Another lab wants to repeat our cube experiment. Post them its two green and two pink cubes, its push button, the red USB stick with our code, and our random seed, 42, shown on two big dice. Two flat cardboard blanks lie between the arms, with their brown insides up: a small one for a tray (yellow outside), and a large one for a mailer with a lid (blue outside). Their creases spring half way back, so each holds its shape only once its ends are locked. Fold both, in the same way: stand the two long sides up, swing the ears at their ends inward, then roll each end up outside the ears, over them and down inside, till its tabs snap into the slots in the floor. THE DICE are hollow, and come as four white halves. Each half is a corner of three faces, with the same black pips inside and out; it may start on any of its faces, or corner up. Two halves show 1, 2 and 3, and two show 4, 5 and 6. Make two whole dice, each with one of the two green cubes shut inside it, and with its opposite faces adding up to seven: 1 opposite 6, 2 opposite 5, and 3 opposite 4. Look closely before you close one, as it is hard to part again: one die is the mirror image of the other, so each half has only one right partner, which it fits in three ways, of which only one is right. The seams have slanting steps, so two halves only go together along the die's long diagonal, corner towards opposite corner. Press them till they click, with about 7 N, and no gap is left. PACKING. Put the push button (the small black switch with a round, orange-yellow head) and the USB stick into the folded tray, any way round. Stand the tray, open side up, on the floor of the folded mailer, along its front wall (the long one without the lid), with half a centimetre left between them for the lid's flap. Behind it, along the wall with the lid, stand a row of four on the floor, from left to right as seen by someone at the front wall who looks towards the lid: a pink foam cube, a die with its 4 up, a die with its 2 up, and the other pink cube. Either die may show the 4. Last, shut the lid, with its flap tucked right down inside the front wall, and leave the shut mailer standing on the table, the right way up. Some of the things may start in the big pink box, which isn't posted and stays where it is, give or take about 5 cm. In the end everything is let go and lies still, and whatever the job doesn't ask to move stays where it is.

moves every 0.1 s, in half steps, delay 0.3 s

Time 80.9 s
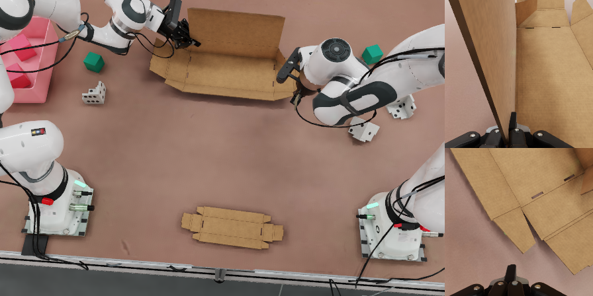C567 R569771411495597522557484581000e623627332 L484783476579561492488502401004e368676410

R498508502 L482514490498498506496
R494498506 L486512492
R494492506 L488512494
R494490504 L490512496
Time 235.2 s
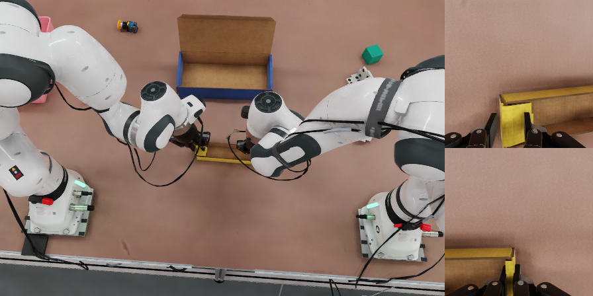C567 R532791365501600500600499491010e593637321 L485787370528596498595472490034e409633352

L502498490500496526500
L500498490500496532495
L500496488502496534500
L496500490502496530500
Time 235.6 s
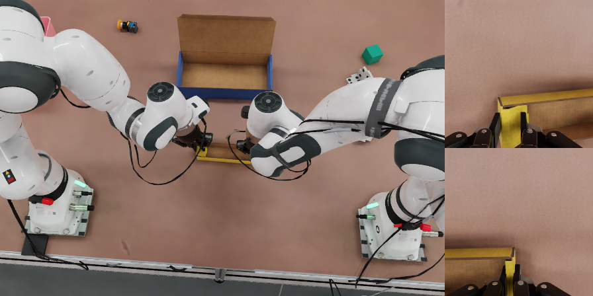C567 R532791365501600500600499491010e593637321 L486789370522597498597478490024e412634349

L496506490502496524500
L494512490502496518500
L494512492500496514500
L494508492500496510500
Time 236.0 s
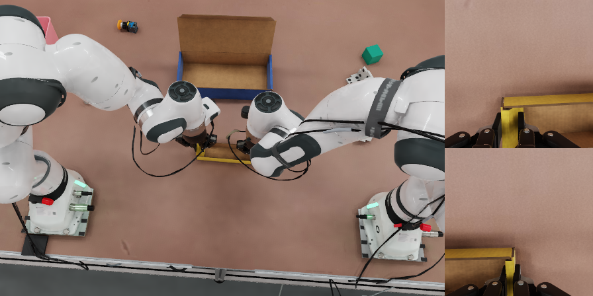C567 R532791365501600500600499491010e593637321 L485789370507600499599493489021e414634344

L494504494500496506500
L494500494502496506500
L494498494502496504500
L494496494502496504500
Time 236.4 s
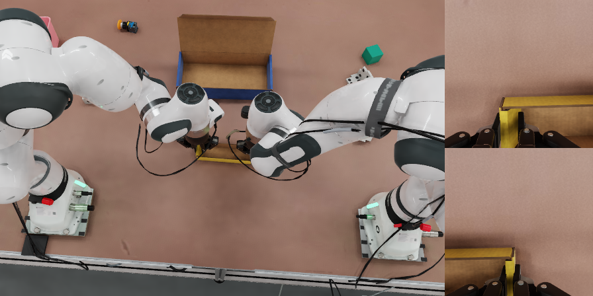C567 R532791365501600500600499491010e593637321 L485791370502600499599498489021e416635343

L496496494
L496496494
L498496496
L498496496
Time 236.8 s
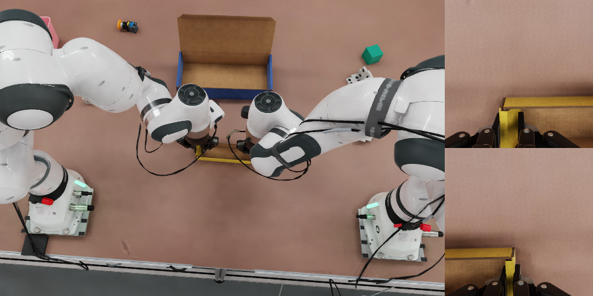C567 R532791365501600500600499491010e593637321 L485791370501600500600499490021e417636343

L498496498
hold
hold
hold
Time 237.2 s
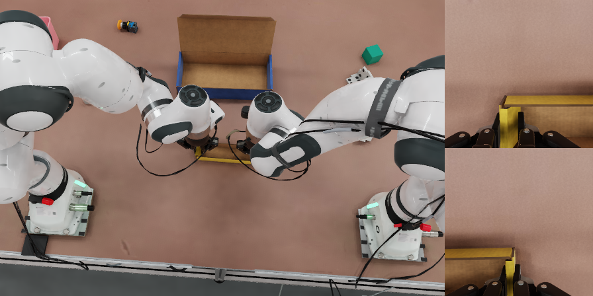C567 R532791365501600500600499491010e593637321 L485791369500600501600500491021e417636342

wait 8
L498498500498500500479
L498498500500500500479
L498500500500500500480
L506498500500500498490
L506500500500500498490
L506500500500500498490
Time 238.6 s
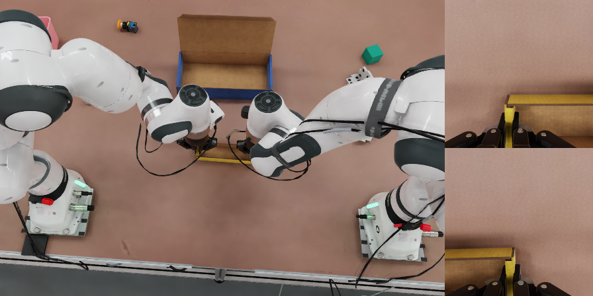C567 R532791365501600499600499491010e593637321 L484791369499600500600501491010e416635342

L506500500
L506500500
L506500500
L506500502
L506500502
L506500500
L504500500
L504500502
L504498502
L504498502
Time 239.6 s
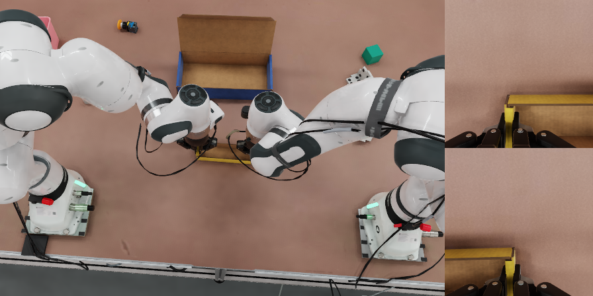C567 R532791365501600499600499491010e593637321 L484791369499600500600501491010e416635342

L504498502
L504498502
R500498500500500498517 L504498500
R500496500500500498517 L504498500
R500466500500500498517 L504498500
R494434504502500500506 L496502500
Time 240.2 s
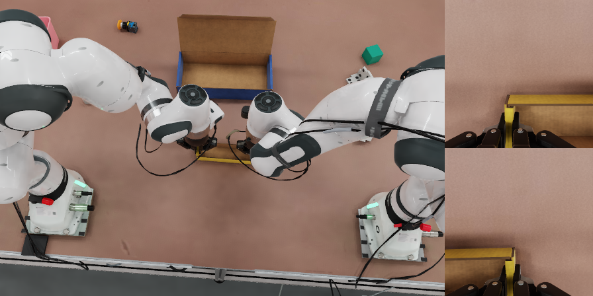C567 R532791365501600499600499491010e593637321 L484791369500600500600500491010e416635342

R496404510 L490504500
R502380508 L490506500
R530384514500502508500 L490506500
R552398518500502508500 L490504500
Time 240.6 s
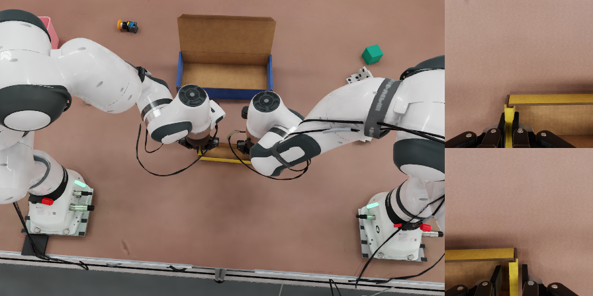C567 R534791365504600499600496491026e594637321 L486790369502600501600498491010e416635342

R568420517498502508500 L494504500
R560442505498502506500 L496504500
R550452500498502506500
R542456500500500506500
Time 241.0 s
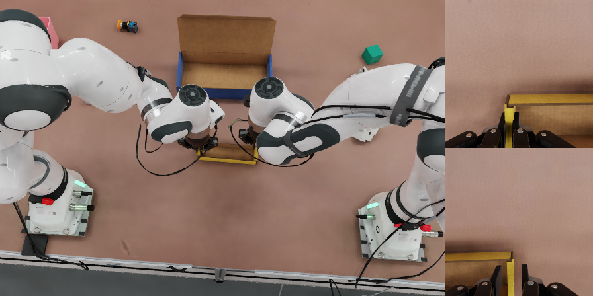C567 R536779370504600501600496491026e603632321 L485791369501600500600499491010e416635342

R538458504500502506500
R534458504500502508500
R530458502498502508500
R526460498498502508500
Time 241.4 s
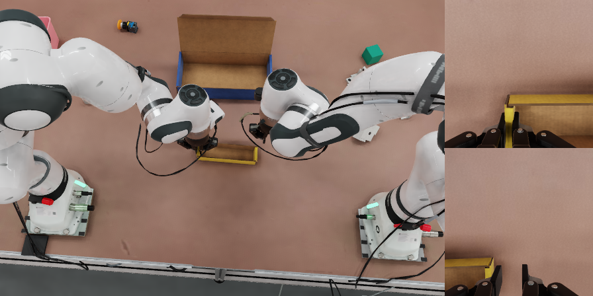C567 R544776373504600500600496491026e610629323 L485791369500600500600500491010e416635342

R522460496498500508500
R522462496500500508500
R522462496500500508500
R518464494500500508500
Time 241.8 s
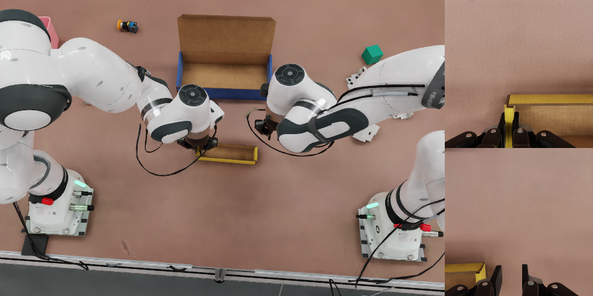C567 R547775375504600500599496490026e614628324 L485791369500600500600500491010e416635342

R514466492500500508500
R508468488498500508500
R506470488498502506500
R504472488500502506500
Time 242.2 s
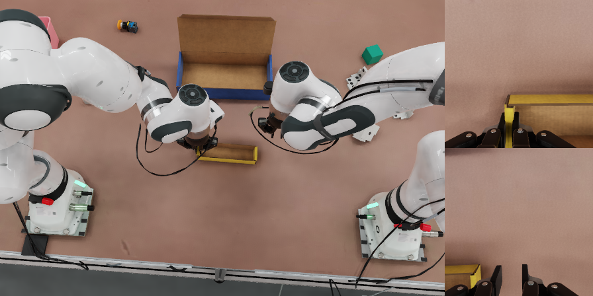C567 R550773376504600500600496491026e617627325 L484791369500600500600500492010e416635343

R504472490500502506500
R500472490500500508500
R496474490498500508500
R492476492498500508500
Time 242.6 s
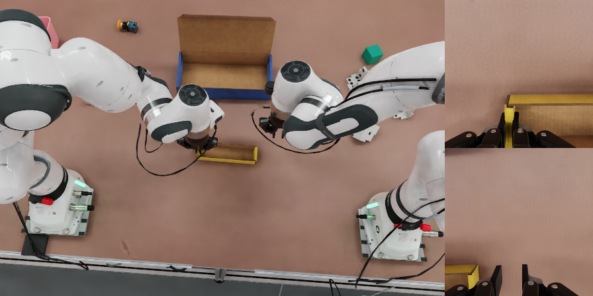C567 R551773376505600500599495491026e618627325 L484791369500600500600500491010e416635343

R492484496
R492492498
R496500500
R496504502
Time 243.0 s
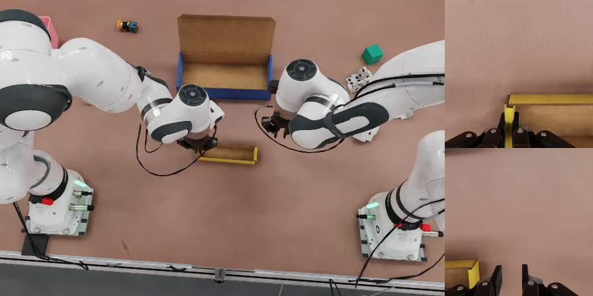C567 R552771375502600500600498490026e623626325 L484791369500600500600500491010e416635343

R498506502
R498506504
R498506504
R498506504
R498506504
R498506506
R500506506
R498506506
R498504506
R496502506
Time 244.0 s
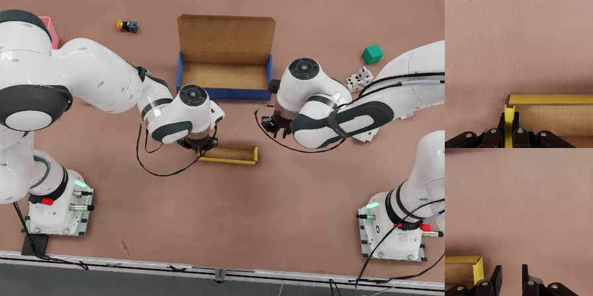C567 R551769374500600499600500491026e625625325 L485791369500600500600500491010e416635342

R494500506
R494498504
R496498502
hold
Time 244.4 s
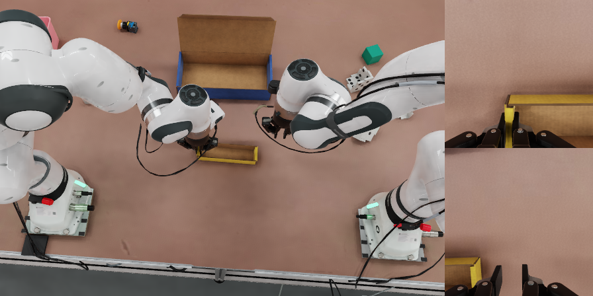C567 R552770374501600499600499491026e624626325 L485791369500600500600500491010e416635342

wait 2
R548504524500494500507 L500466504
R596510547500486500507 L498432506
R643514569500478502514 L496398542
R671516577498474504508 L491370572500498500490
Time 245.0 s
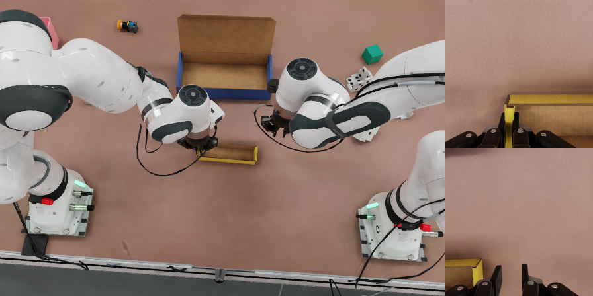C567 R551770375501600500600499490027e624626326 L485791369500600500600500491010e416635342

R675510569496472508515 L485372614
R668504559494472510508 L479388642
R658500551494470512515 L475418662500500502490
R652500551496470512508 L475440670
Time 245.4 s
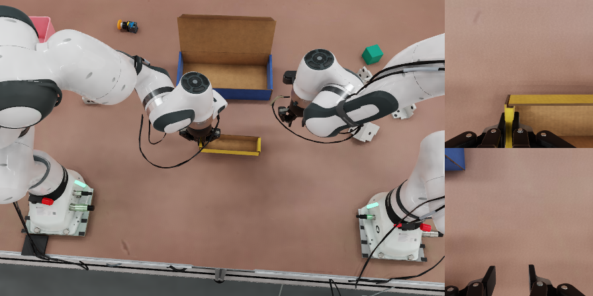C567 R570773388506600502600494497041e627626328 L487781375501600500600499493010e411633343

R648502551498470512514 L479458670502498506490
R648506553498470512507 L485472670
R648508555498470510514 L493486662502498506490
R648512559498470510508 L497494656
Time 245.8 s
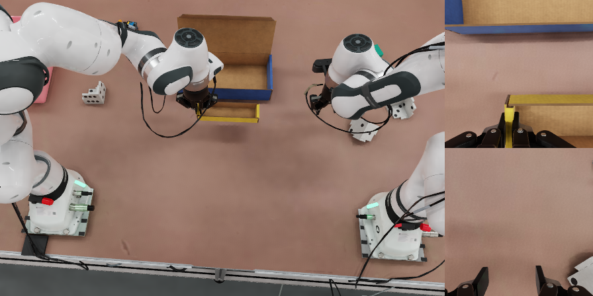C567 R593775399506600500600494507056e634625330 L485769396503600499600497494010e405630347

R651516565498472508512 L499502638
R657518577500470502506 L501502622
R669522587502470494506e371534575 L503504580
R681526588502470488500e385546597 L502502544
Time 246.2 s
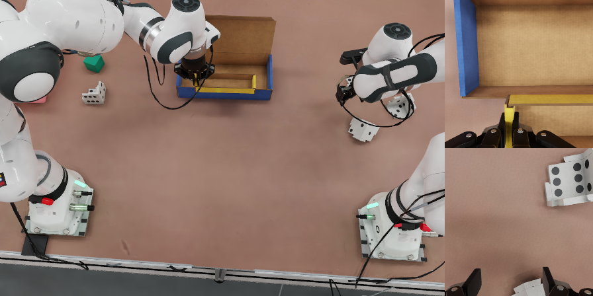C567 R617776409501600499598499520071e639626332 L483765421502600502600498496010e408633353

R681532582498470488500 L502500516
R673534577494470492500 L500496502
R651532571494474498500 L496494498
R635528567494476502500 L496494500
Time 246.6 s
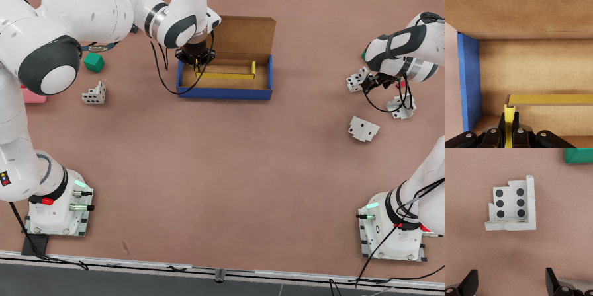C567 R643777423498600502594501533077e627629340 L483766436501600502600499496010e413638359

R613524561496480504500 L496496500
R598520555498480504500
R562516537500486504500
R532512522500490506500
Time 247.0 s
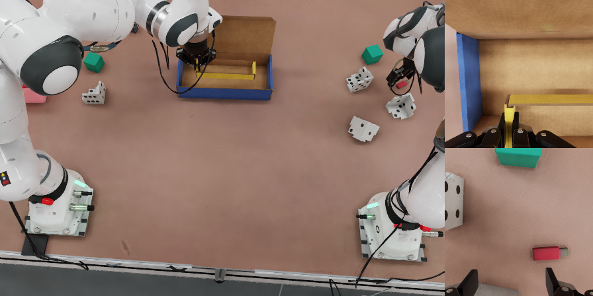C567 R667781433502600500590498544077e622637355 L483765436500600501600500495010e414638359

R508510510500494506500
R496506504500494506500
R496504502500496506500
R498502498500496506500
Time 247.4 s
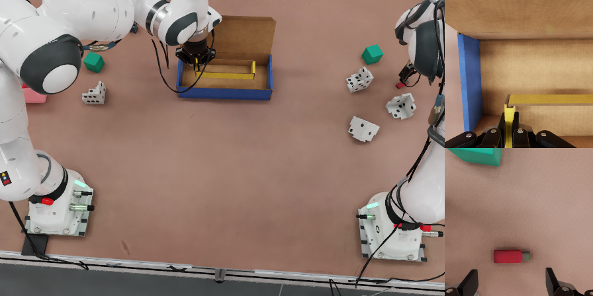C567 R678782439503600499587498549077e624642363 L483765436500600500600500496010e414638360

R502502498500498506500
hold
hold
hold
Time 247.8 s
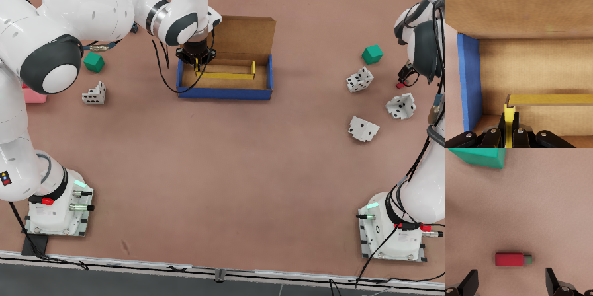C567 R677783439502600499586499550077e624642364 L483765436500600500600500495010e414638360

hold
hold
hold
hold
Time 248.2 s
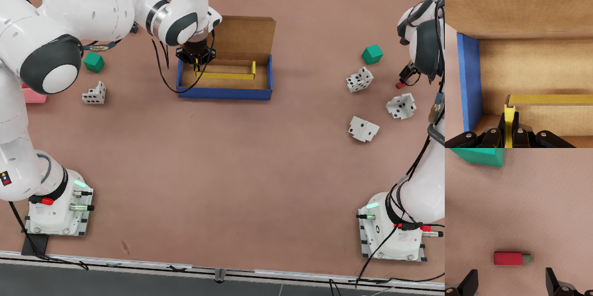C567 R677783439500600499586500551077e625643364 L483765436500600500600500495010e414638360

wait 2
R498516500500504500500 L500528500500498500490
R494534500500508500500 L500558502
R496534500500508498500 L500560502
R502540500500506496500 L504580504
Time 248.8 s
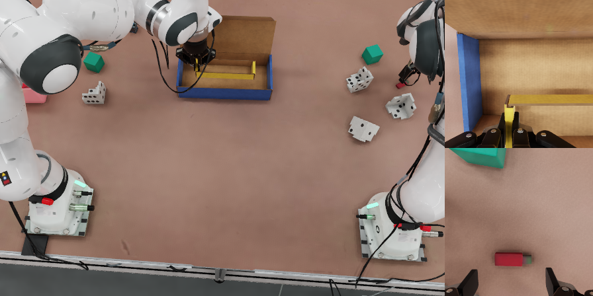C567 R677783439500600499586501550077e625643365 L483765436500600500600500495010e414638360

R508540504 L506588504
R510532506 L506576504
R510530506 L506574500
R510528506 L506566498
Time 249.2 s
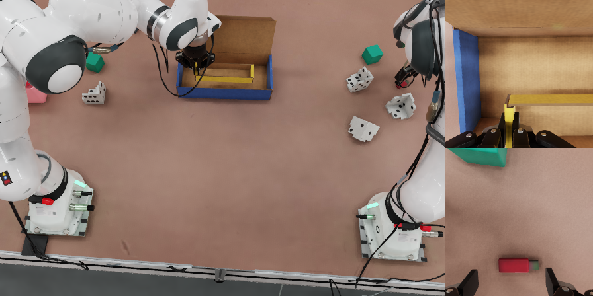C567 R675788438499600499588502548077e624645367 L483771435500600500600500496010e416640361

R510526506 L506560498
R510520506 L504548498
R510512506 L502544498
R510506506 L502540498
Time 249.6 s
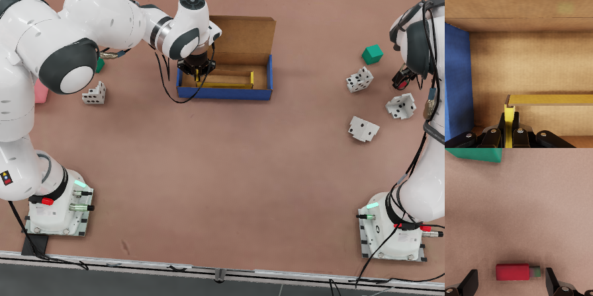C567 R675792438499600499589501546077e623647369 L483780435499600500600501496010e419643363

R508502506 L502538496
R508500504 L502538496
R506502502 L502538496
L500538496
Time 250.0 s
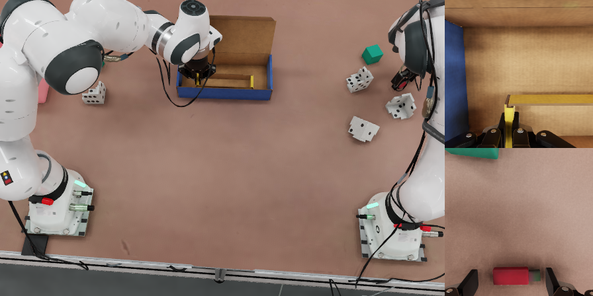C567 R675794439499600499589501547077e623649371 L483784434499600500600501496010e421645364

L500536496
L500532498
L500526500
L500522502
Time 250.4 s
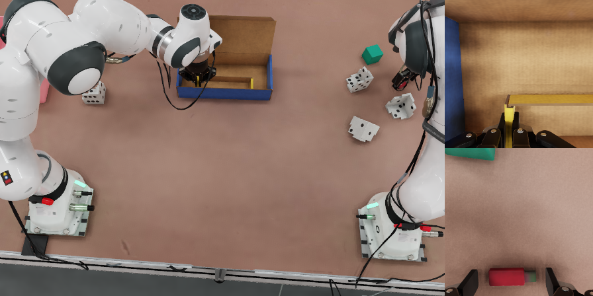C567 R676794439500600500588500547077e624649371 L483786433499600500600501496010e422646365

L500520502
L500518502
L500518502
L500514502
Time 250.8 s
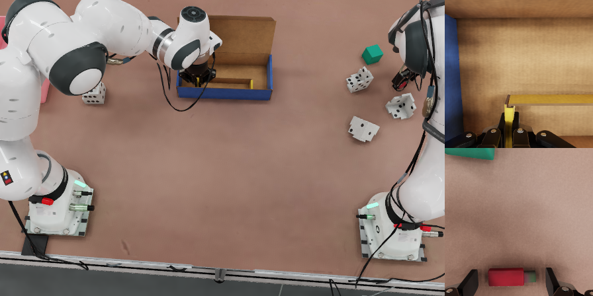C567 R676794439500600500588500547077e624649371 L483788432499600500600501496010e423647365

L502506500
hold
L502496500
L502496500
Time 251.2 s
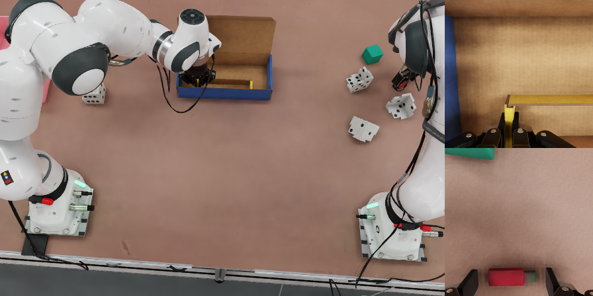C567 R676794439500600500588500547077e624649371 L483790432500600500600500496010e423647365

L502496500
L502496500
L502496500
L502496500
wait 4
R498498500500500500460 L500498500500498500516
R498498500500500500460 L500498500500498500516
R498498500500500500460 L500498500500498500516
R498498500500500500460 L498498500500498500508
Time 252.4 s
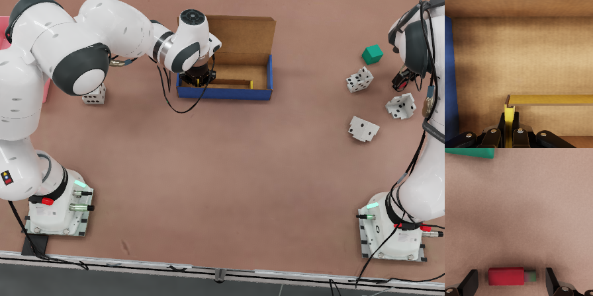C567 R676794439500600500588500547076e624649371 L483790432500600501600500496010e423648365

R500496496500500500460
R500496498500500500460
R500494498500500500460
R500494498
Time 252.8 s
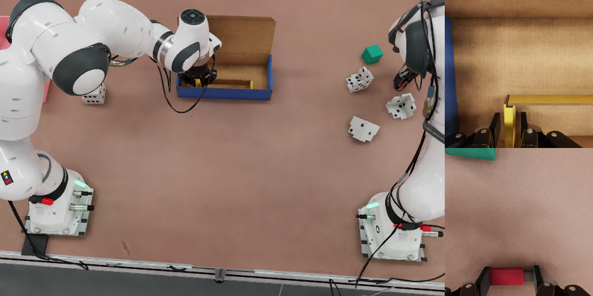C567 R676794439500600500588500547052e624649371 L484790433501600501600499496026e423648365

R500494498
R500494498
R500494498
R500494498
R500494498
R500494498
R500496498
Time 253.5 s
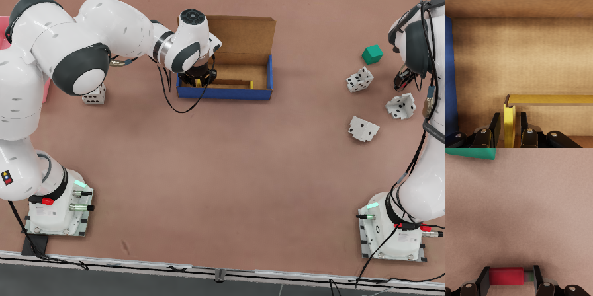C567 R676794439500600500588500547052e624649371 L484790433501600501600499497026e423648365

R500496498
R498496498
R498496498
R498496498
hold
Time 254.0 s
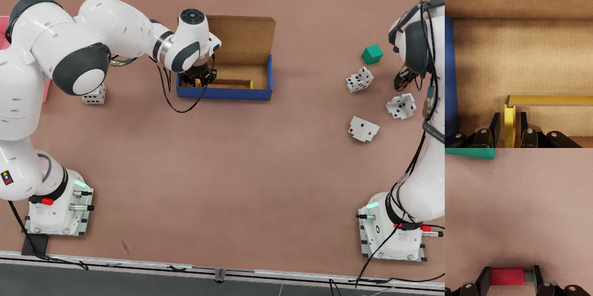C567 R676794439500600500588500547052e623649371 L483790433501600501600499497026e423648365

hold
hold
hold
hold
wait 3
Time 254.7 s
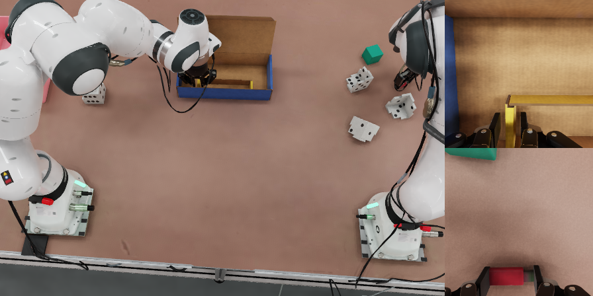C567 R676793439500600500588500547052e624648370 L483790433501600501600499497026e423647365

L500464500
L500428502
L500392502
L498368504
L498356502
L496352500
